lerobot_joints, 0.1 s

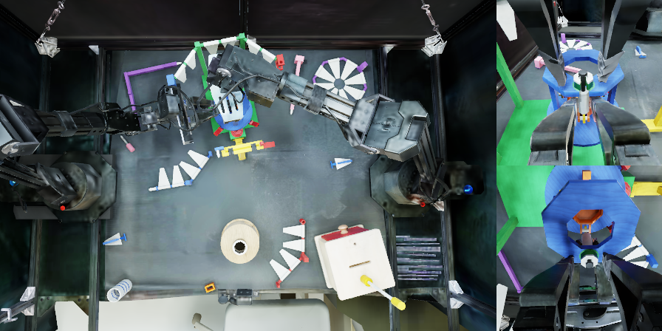R joints -24 39 -44 5 87 145, 201 60 155, -3 13 -99, -98 -21 0, 30. L joints 39 14 54 29 -61 -9, 199 67 118, 21 -97 -15, -98 -21 -1, 11. Camera -20 6 857, 9 -2 -100, -1 -100 2
{"right_j1.pos": -23.6, "right_j2.pos": 39.5, "right_j3.pos": -43.9, "right_j4.pos": 4.5, "right_j5.pos": 87.3, "right_j6.pos": 145.3, "right_grip.pos": 48, "left_j1.pos": 38.8, "left_j2.pos": 13.8, "left_j3.pos": 53.9, "left_j4.pos": 29.1, "left_j5.pos": -61.4, "left_j6.pos": -9.4, "left_grip.pos": 18}

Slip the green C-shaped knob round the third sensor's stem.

{"right_j1.pos": -23.6, "right_j2.pos": 39.5, "right_j3.pos": -43.9, "right_j4.pos": 4.5, "right_j5.pos": 87.3, "right_j6.pos": 145.3, "right_grip.pos": 48, "left_j1.pos": 38.4, "left_j2.pos": 15.1, "left_j3.pos": 54.2, "left_j4.pos": 27.8, "left_j5.pos": -63.0, "left_j6.pos": -8.3, "left_grip.pos": 0}
